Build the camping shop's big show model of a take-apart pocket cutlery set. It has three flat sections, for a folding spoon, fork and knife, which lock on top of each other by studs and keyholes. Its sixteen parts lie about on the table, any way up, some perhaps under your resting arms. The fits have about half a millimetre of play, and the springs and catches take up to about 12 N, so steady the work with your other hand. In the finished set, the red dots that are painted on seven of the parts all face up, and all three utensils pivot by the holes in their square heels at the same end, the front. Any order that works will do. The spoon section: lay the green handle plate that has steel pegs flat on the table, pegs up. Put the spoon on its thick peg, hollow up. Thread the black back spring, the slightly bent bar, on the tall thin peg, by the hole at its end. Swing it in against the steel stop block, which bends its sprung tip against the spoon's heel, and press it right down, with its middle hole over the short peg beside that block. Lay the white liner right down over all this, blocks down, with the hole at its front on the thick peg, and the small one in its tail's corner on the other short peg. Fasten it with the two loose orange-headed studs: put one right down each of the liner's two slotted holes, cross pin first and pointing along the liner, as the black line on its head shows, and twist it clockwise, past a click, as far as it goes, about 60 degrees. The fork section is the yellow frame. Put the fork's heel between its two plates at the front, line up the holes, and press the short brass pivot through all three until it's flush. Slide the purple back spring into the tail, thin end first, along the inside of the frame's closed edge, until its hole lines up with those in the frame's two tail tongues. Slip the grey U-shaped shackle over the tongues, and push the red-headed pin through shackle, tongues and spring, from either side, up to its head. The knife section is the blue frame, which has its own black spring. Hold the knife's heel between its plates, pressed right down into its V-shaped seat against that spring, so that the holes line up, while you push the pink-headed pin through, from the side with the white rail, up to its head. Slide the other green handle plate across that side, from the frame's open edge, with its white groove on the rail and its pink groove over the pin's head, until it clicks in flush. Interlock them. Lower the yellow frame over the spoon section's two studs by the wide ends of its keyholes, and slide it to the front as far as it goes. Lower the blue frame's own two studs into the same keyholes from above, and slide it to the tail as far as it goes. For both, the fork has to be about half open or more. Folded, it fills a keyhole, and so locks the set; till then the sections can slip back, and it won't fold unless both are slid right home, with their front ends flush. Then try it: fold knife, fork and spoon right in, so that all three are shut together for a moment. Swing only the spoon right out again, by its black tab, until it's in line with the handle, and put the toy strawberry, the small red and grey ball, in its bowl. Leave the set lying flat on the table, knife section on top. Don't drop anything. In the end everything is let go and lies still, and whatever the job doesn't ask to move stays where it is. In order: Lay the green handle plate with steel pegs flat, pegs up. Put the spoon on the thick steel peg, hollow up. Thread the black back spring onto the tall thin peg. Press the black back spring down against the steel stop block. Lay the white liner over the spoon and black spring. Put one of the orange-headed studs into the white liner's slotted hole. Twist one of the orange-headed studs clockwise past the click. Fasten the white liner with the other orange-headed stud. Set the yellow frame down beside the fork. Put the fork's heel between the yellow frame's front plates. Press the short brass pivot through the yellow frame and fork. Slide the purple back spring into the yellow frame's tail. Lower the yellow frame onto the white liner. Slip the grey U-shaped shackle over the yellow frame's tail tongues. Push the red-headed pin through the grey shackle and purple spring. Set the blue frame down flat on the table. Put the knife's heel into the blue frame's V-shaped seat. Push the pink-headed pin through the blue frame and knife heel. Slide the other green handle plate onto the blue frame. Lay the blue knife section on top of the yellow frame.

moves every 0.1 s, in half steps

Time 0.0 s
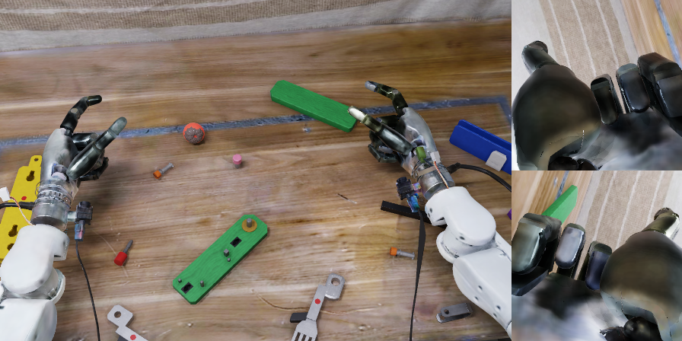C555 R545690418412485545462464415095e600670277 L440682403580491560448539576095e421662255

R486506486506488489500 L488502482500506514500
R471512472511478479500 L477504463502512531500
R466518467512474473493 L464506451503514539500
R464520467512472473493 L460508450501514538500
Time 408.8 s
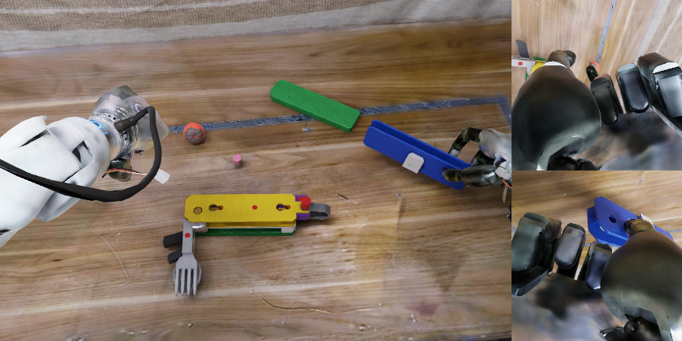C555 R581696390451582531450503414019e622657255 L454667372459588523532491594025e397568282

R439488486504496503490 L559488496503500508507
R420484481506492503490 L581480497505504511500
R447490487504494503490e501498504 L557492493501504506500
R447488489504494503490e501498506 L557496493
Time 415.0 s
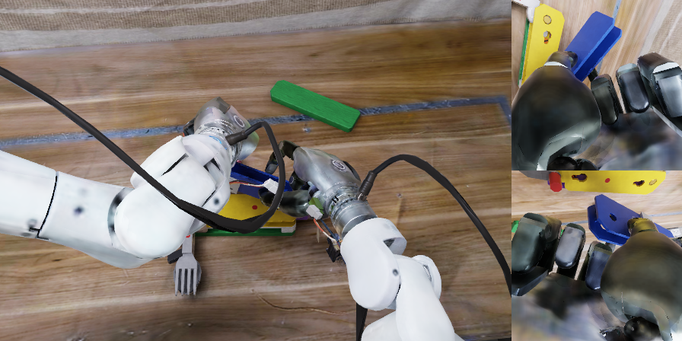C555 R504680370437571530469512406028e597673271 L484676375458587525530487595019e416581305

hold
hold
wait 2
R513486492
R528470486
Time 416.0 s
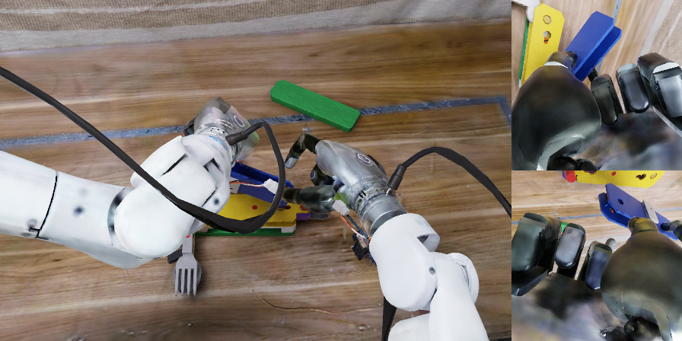C555 R511672367437571530469512406029e602671269 L484676375458587525530487594019e416581305

hold
hold
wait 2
R527506512501492490500
R555512523505482478500
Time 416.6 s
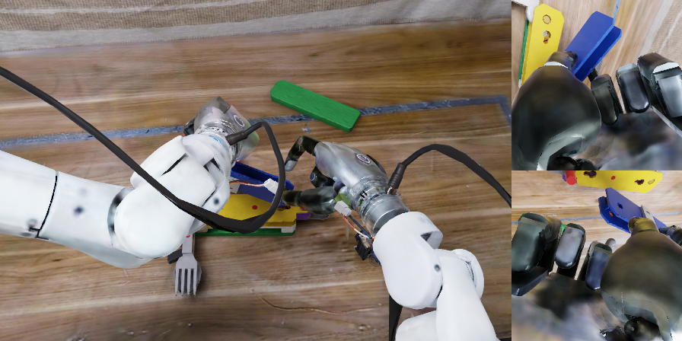C555 R512673367438574526475513404029e605670268 L484676375458587525530487594019e416581305

R565510531505488478500
R567510531505490478500
R565516527505484476500
R561514526505488480500
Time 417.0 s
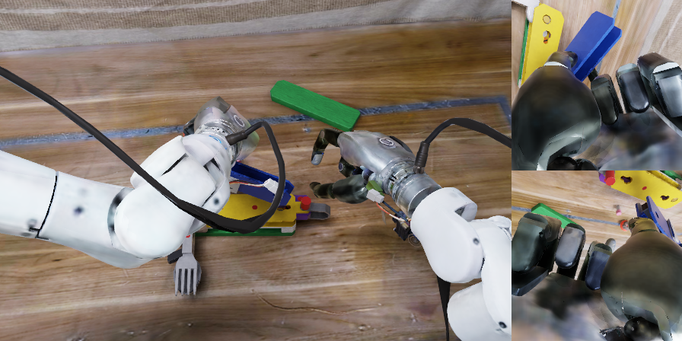C555 R524676372447582523488519403029e616661266 L484676376458587525530487594019e416581305

R565510531505488480500
R567514529505482476500
R565512531505488478500
R561512528503490480500 L529500494496510499490
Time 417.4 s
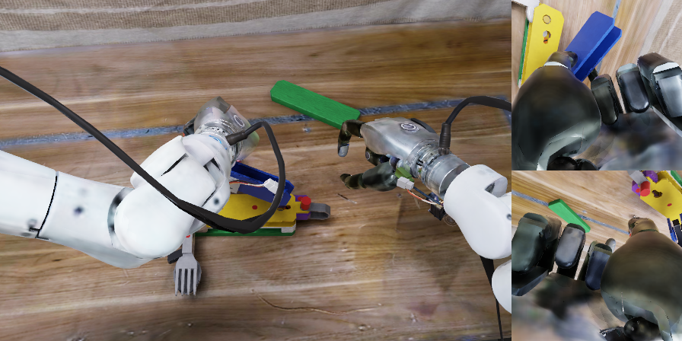C555 R534678376456588520501523403029e624653265 L485676375459587525531488594019e416581305

R557516524503486478500 L558500489494522497490
R561514526505488478500 L568498491494526497490
R561514526505486480500 L565500494494524497490
R563516526503484478500 L568504493492524497490
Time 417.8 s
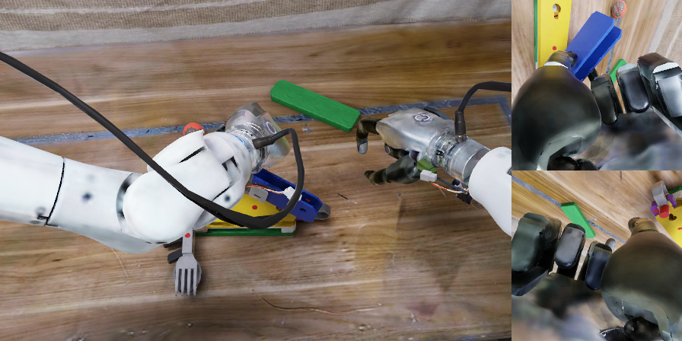C555 R544681380467593518516525404029e628645266 L498677373465589528547491588019e418581306

R565514529503488478500 L566504493494524497490
R561512528503488480500 L566512491492524497490
R559512528505486480500 L568520489492524497490
R561512528505486478500 L566520491492524497490
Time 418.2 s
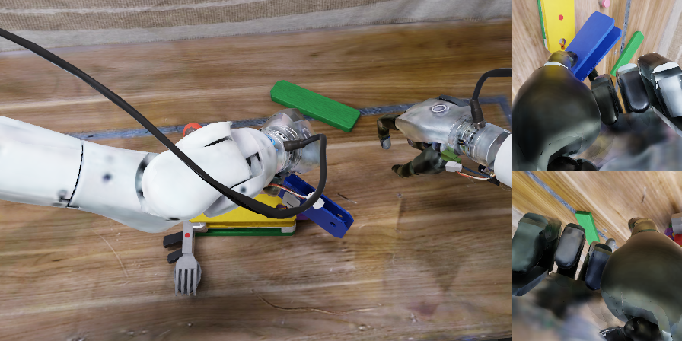C555 R555683385479596518530524408029e631638269 L511679371471591530562494578019e421582309

R561512526503486478500 L566522489492524497490
R561512528503486478500 L568524489492524497490e526526516
R559514526505486480500e500490518 L568526489492524497490e528528516
R536512515502492488500e495512509 L568528489493524495490
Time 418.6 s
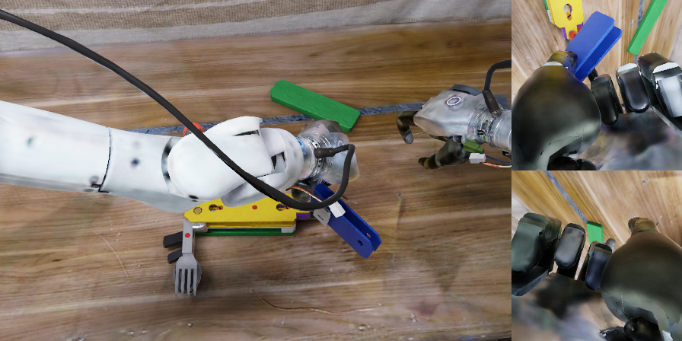C555 R566686389490598519542521412029e632633272 L524683368478593530575496566019e427585312

R515506506 L568530491492524497490
R503498504 L568530491492524497490
L568534491492524497490
Re494516497 L566538491492522497490
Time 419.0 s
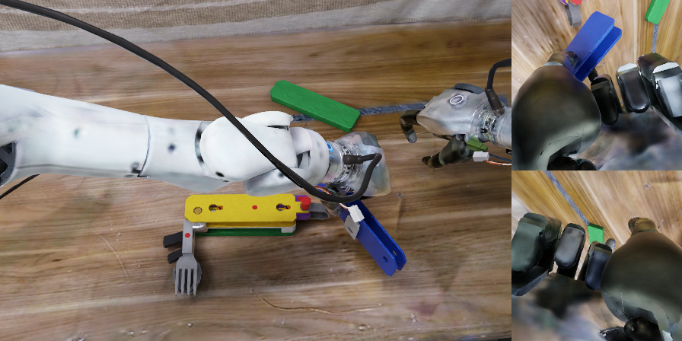C555 R567686390491598519543521412029e632634273 L537689366485595528585497553019e435589315

Re494518497 L566542489492522497490
L543526492496514497490
R504496503 L539528493496512499490
L541534493494514499490
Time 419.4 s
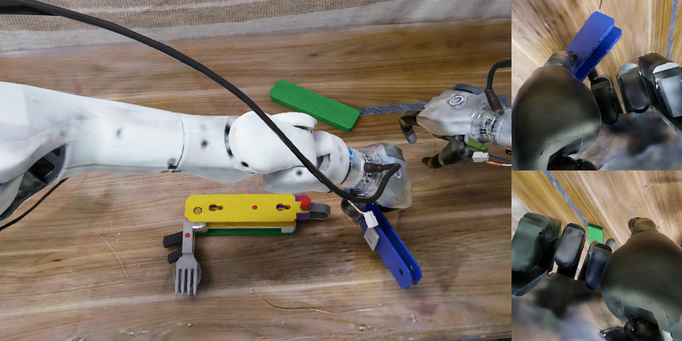C555 R567686390491598519543521412029e631636273 L545694365489596527590498544019e443593316

L545538492494516497490
L537532493496512497490
L521522497498506500490
L508524497
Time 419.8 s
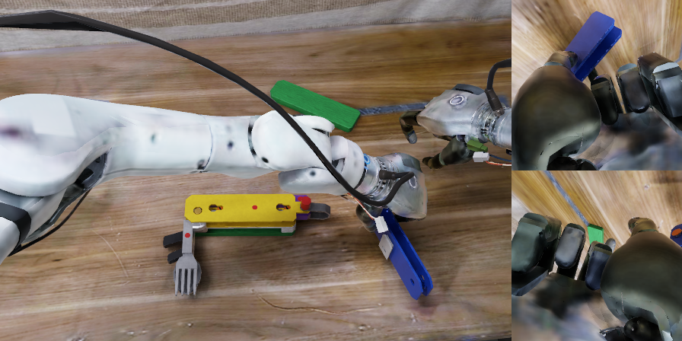C555 R567686390491598519542521412029e631636272 L552700364493596526593497536019e451598317

L502526498
L501528496
Re496510499 L501524496498502500490
Re496510499 L503520496
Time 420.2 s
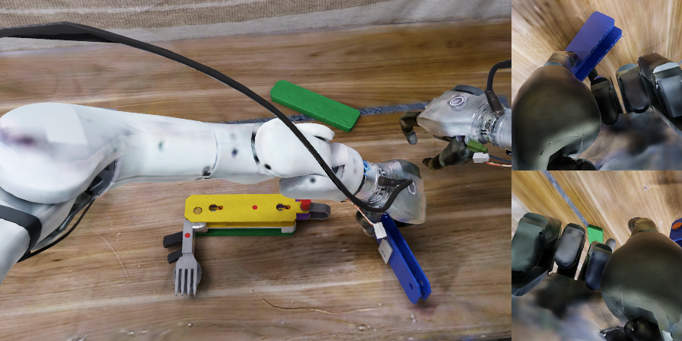C555 R567686389491598519543521412029e631637272 L553704364493596526594498535019e452601317

L500520498
R499496504 L501520496
L501518496
L500512498
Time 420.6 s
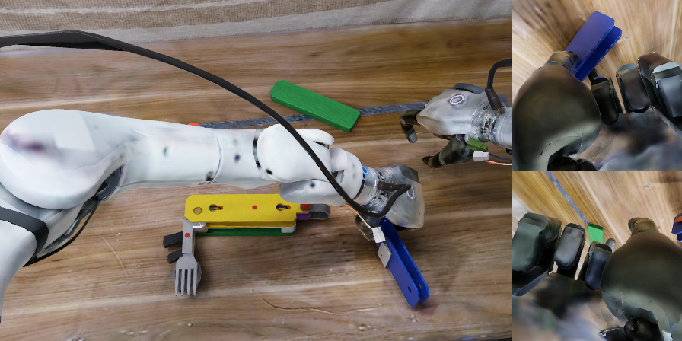C555 R567685390491598519542521412029e630638272 L553707364493596526594498535019e453602317

L500506498
hold
L500504498
L500504498
L498504498
L498504498
L498504498
L499504496
L498504498
L498504498
L498504498
L498502498
L498510498
L496516497
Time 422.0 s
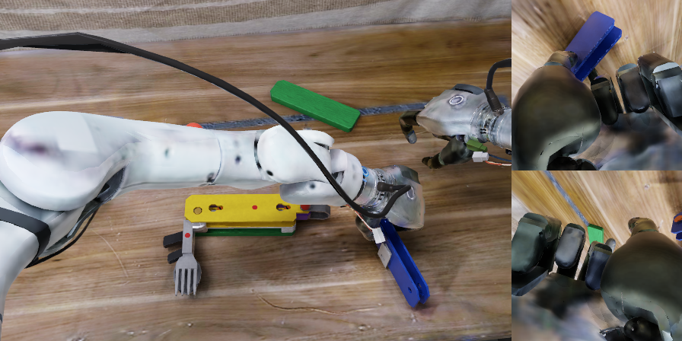C555 R567686390491598519542521412029e630638273 L553707364493596526594497535019e454603316

L497522496496500499490
L499522496
L498516498498500500516
L501508496500500500516
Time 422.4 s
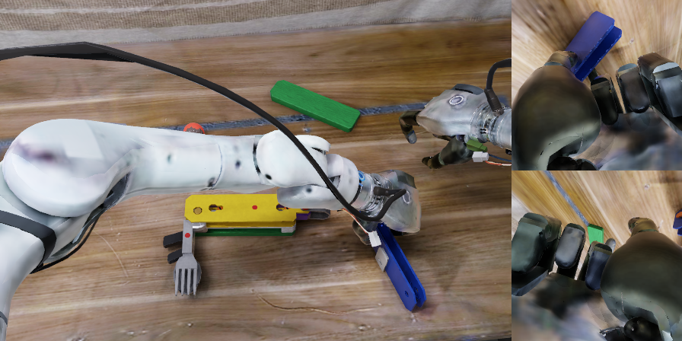C555 R567686390491598519542521412029e630638273 L553710364493597525594498534019e454605316

L501502496498500500513
L501502496
hold
hold
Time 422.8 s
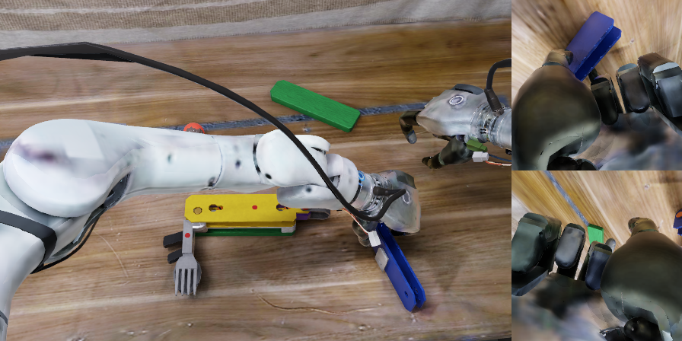C555 R567686390491598519542521412029e630638273 L553711364493597525594498534030e454604316

hold
L504468488
L505434480
L505442491
L501472504
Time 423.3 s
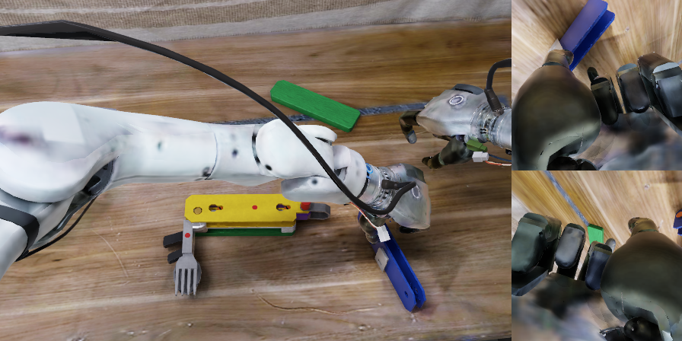C555 R567686390491598519542521412029e630638273 L554702361494597524594497534030e452600317

L496498503
L494500501
L494500501
L496500501
L496500501
L496500501
hold
hold
L496500501
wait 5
L470498500500490500500
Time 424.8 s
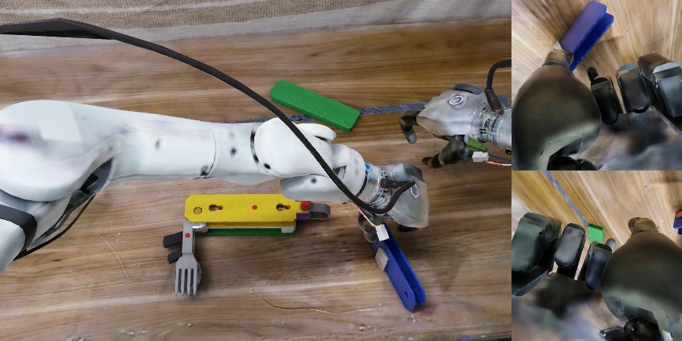C555 R567686390491598519542521412029e630638273 L553702361493597524593498536030e450599317

L440494498500482498500
L422494496500478498500
L448496497500486498500
L450496495498486498500
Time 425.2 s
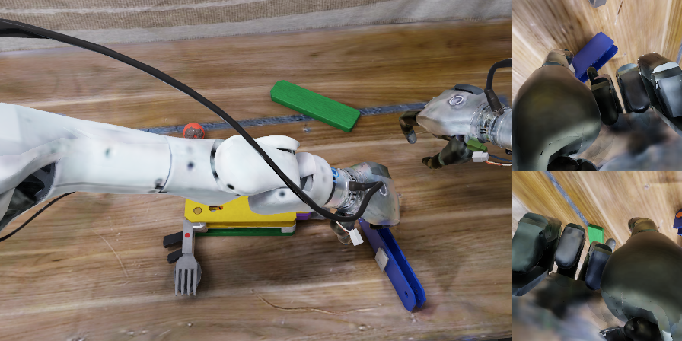C555 R567686390491598519542521412029e630638273 L541701361492597523588496547030e438597315

L440494496499482496500
L422494496498478498500
L448496497498486500500
L450496497500488498500
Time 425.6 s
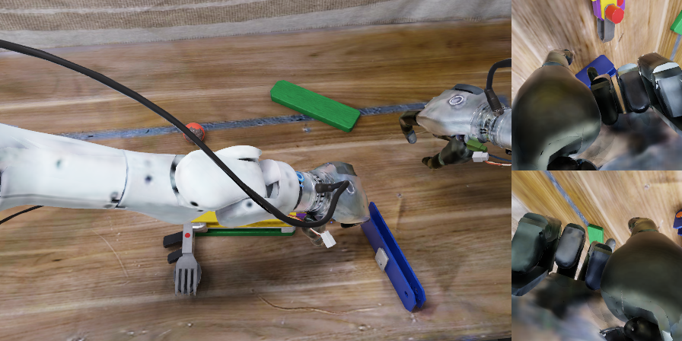C555 R567686390491598519542521412029e630638273 L530700361490597521583496556030e429596313

L440492498501482496500e441506474
L422494496499478496500e430506465
L452498496498486498500
L452500496500486498500
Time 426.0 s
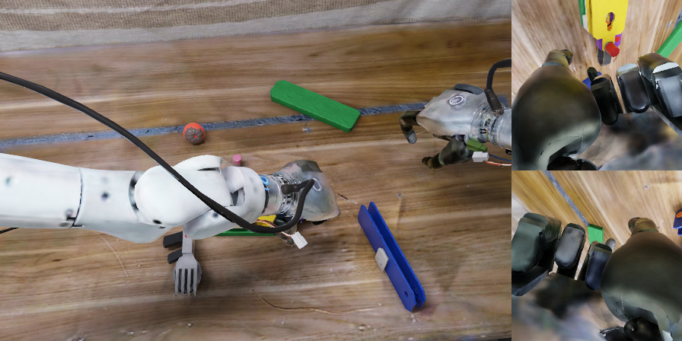C555 R567686390491598519542521412029e630638273 L518699361490597521575494566030e418596307

L440496494500482498500
L422498494498478498500
L452498498498488498500
L452498500500486498500
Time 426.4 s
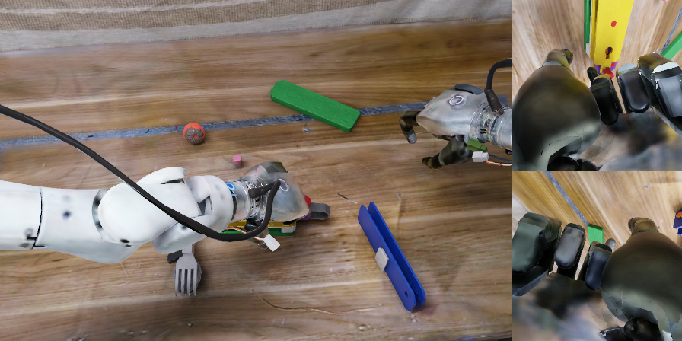C555 R567686390491598519542521412029e630638273 L507699360489598519567494574030e409596301

L440494498501482496500
L424496496501478496500
L450498497500486498500
L452498498500486498500
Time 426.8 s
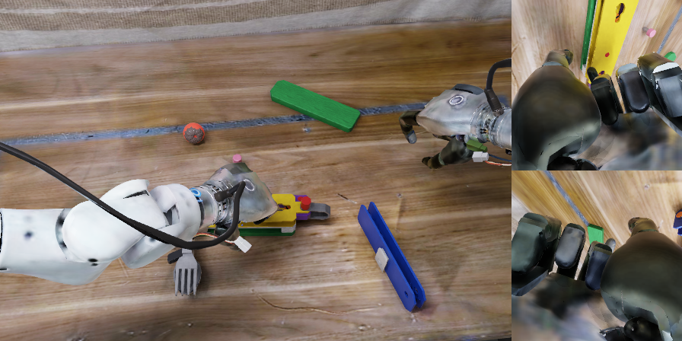C555 R567686390491598519542521412029e630638273 L495698359488598517557493582030e402596295

L442496498501482496500e462510455
L423498500501478496500e455512444
L450502497498486498500
L450502495498486498496
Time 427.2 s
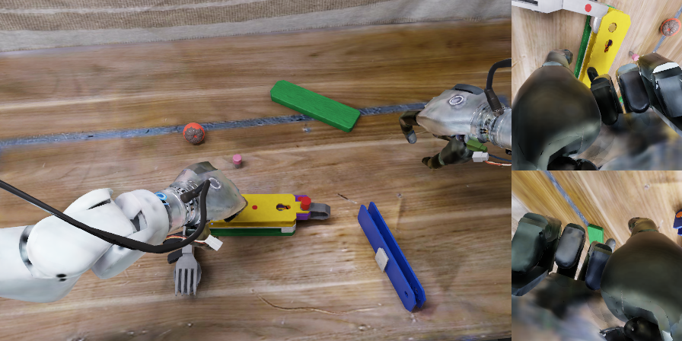C555 R567686390491598519542521412029e630638273 L484697359488598516547492588030e396597287

L440500494498482498500
L424500496498478498500
L452498500500486498500
L452500500500486498500
